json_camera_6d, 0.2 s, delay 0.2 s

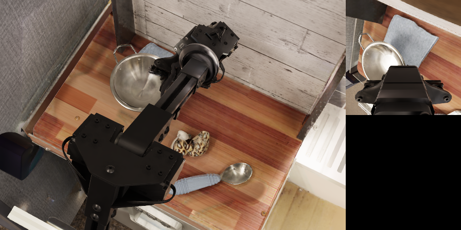R -3 -47 877, -42 32 85, 91 22 36, 8. Camera 864, 0 -37 -93
{"arm": {"position": [-0.003, -0.047, 0.877], "rotation": [0.070, -0.921, 0.384, 0.906, 0.220, 0.362], "gripper": 0.008}}

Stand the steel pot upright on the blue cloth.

{"arm": {"position": [0.013, -0.055, 0.896], "rotation": [0.301, -0.885, 0.355, 0.866, 0.409, 0.287], "gripper": 0.000}}
